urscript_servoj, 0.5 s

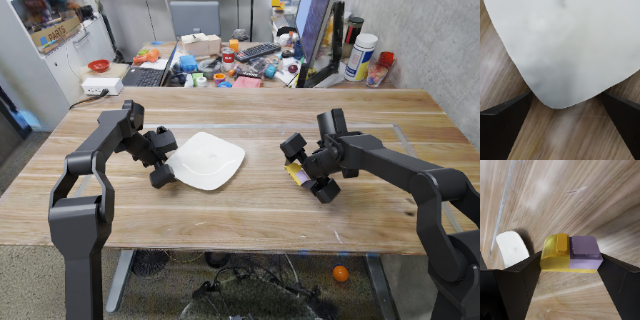R joints 10 116 85 -28 -17 58, 481 -117 71, 44 37 -82, -55 -61 -57, 61. L joints 7 144 126 -60 22 68, 536 251 25, 24 -34 -91, -88 -46 -6, 86. Camera 17 25 622, 68 1 -73, 1 -100 -1
servoj([0.1696, 2.0198, 1.4797, -0.4832, -0.2935, 1.0130]) # right
rq_move(73) # right
servoj([0.1240, 2.5052, 2.2000, -1.0511, 0.3770, 1.1829]) # left
rq_move(0) # left

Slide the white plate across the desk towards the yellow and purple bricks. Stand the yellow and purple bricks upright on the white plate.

servoj([0.2666, 2.0941, 1.4469, -0.0756, -0.2037, 0.3196]) # right
rq_move(89) # right
servoj([-0.0686, 2.5370, 2.2474, -0.9743, 0.3709, 0.9901]) # left
